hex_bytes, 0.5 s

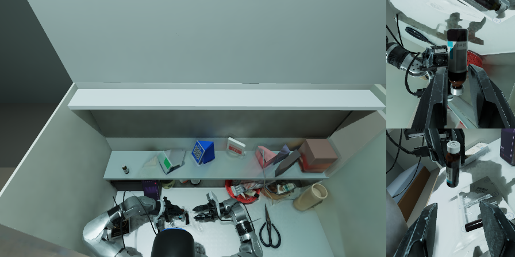R 18 901 273, -98 9 -15, -9 51 85, 39. L -47 874 275, 81 58 6, -35 41 84, 17. Camera 990, 1 76 65, 100 -1 0

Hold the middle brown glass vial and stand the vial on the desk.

7EE8138C48638157F089A8058017FB7FE8097FCF6E
